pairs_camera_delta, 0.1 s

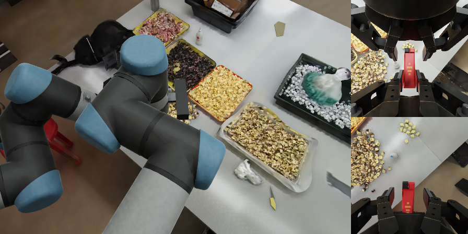R -53 30 621, -1 46 89, 7 89 -46, 50. L -102 30 617, 61 33 72, 6 89 -46, 20. Camera 822, 0 -46 -89

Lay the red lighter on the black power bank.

R: position x=+0 y=-1 z=-2 rotation rx=+0.2 ry=+0.2 rz=-0.1 grip=+1 | L: rotation rx=+0.1 ry=+0.0 rz=+0.0 grip=-20
